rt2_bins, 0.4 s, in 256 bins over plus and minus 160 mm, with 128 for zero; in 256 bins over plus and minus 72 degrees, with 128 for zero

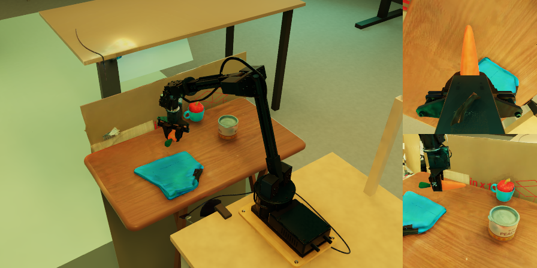R 337 89 71, 0 1 -100, -82 -58 0, 25. Camera -501 563 818, 65 -45 -61, -56 -83 0

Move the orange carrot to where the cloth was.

0 158 201 124 128 129 127 193
